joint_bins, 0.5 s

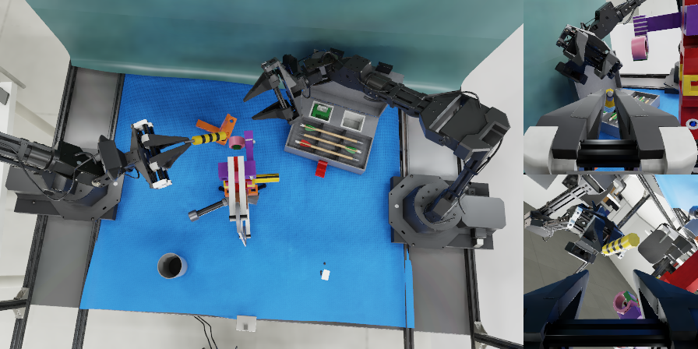R joints -41 16 11 89 64 21, 169 20 255, -47 86 -20, -57 -46 -68, 42. L joints -7 -29 73 -34 -60 31, 64 160 273, 38 -91 16, -91 -40 -13, 6. Camera -195 -21 1047, 25 1 -97, 8 -100 1

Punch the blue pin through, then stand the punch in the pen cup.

131 133 149 181 122 136 163 176 184 114 178 68 80 0
